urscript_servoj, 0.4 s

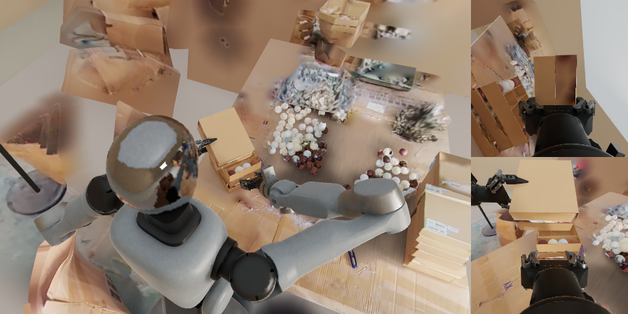R joints -141 -58 71 115 95 4 13, 446 53 184, 39 69 -61, 87 -50 0, 71. L joints 102 -51 -43 -117 -102 16 12, 468 227 268, 87 -49 -1, -19 -36 91, 91. Camera -228 -316 1273, 53 33 -78, 53 -85 0
servoj([-2.4623, -1.0137, 1.2436, 2.0106, 1.6602, 0.0721, 0.2321]) # right
rq_move(77) # right
servoj([1.7790, -0.8963, -0.7497, -2.0494, -1.7850, 0.2808, 0.2120]) # left
rq_move(28) # left

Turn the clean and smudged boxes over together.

rq_move(80) # right
servoj([1.7600, -0.9498, -0.7635, -2.0423, -2.1824, 0.3766, 0.0618]) # left
rq_move(128) # left
